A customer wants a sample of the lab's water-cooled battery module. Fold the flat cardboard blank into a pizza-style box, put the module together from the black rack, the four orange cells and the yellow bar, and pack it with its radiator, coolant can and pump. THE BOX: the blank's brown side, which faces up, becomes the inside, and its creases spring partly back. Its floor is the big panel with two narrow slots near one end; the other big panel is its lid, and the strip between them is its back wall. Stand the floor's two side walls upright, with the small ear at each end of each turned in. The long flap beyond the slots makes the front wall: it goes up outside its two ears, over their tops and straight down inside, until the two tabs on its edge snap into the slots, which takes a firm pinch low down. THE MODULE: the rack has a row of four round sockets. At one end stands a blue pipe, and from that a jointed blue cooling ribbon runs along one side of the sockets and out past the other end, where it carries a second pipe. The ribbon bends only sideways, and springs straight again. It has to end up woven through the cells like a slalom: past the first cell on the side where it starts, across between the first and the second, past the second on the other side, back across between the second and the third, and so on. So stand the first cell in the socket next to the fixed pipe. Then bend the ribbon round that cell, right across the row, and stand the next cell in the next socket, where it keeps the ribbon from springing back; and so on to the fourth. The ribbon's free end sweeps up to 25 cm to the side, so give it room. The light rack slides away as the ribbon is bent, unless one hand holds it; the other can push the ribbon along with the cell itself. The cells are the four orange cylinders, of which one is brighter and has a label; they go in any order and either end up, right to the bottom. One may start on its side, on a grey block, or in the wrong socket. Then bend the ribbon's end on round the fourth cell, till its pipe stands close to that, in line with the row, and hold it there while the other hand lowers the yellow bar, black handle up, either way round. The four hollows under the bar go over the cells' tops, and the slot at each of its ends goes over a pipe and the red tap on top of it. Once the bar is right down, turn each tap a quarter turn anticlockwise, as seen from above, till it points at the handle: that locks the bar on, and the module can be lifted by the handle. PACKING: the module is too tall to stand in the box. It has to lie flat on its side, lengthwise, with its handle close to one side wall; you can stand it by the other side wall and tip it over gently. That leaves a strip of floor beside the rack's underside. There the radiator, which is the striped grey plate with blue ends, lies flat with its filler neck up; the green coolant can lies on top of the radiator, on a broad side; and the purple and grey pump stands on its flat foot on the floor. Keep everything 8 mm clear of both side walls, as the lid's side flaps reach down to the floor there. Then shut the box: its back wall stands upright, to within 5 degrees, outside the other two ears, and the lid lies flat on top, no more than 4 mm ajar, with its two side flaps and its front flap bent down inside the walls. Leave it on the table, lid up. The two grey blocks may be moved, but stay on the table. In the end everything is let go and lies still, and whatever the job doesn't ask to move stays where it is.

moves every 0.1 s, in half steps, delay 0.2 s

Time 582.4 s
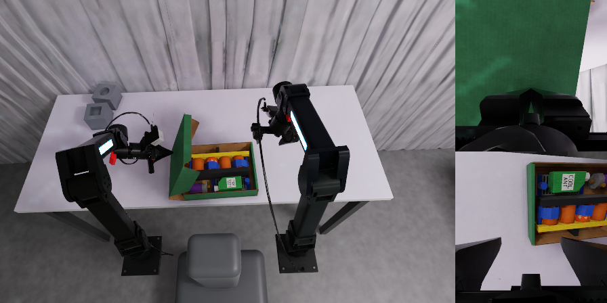C560 R531696371480598498402480496080 L446712369586546523473501596000

L457560489506506504500
L470538492506506504500
L477542491506508506500
L473554488506510506500
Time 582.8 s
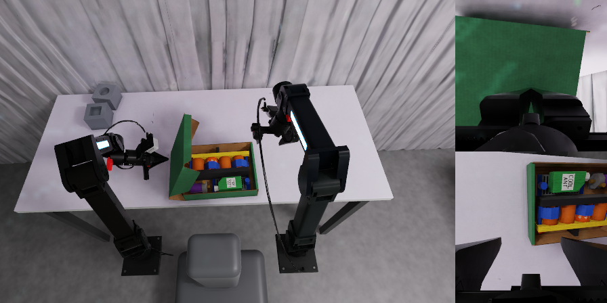C560 R531696371480598498402480496080 L440721367587545521476501597000

L467570482502510508500
L477544489504506506500
L483546489504508506500
L481560489504508506500
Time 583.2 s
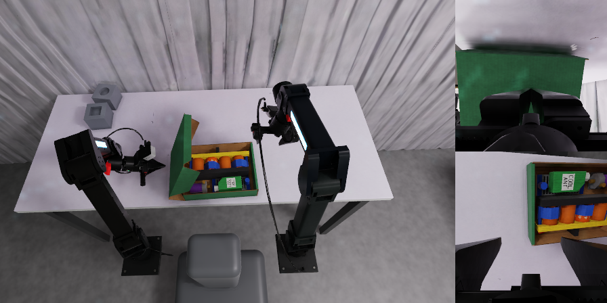C560 R531696371480598498402480496080 L435731365587546518480500598000

L479566485502508508500
L494558492504506508500
L510554499506504506500
L524530501504504504500
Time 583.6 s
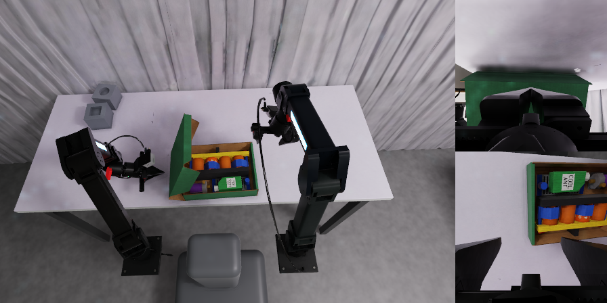C560 R531696371480598498402480496080 L433741363587548515483500599000

L530504502
L532486504
L532478506
L530474506
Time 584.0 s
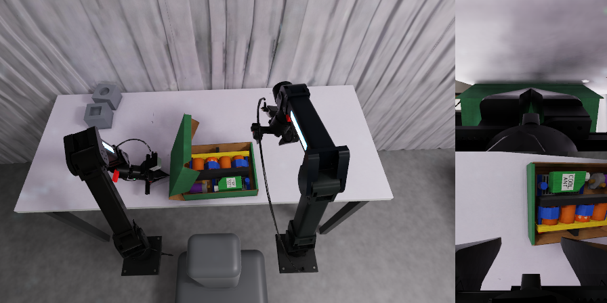C560 R531696371480598498402480496080 L438746362586549513486499599000

L532472506
L530474506
L530476506
L526480506
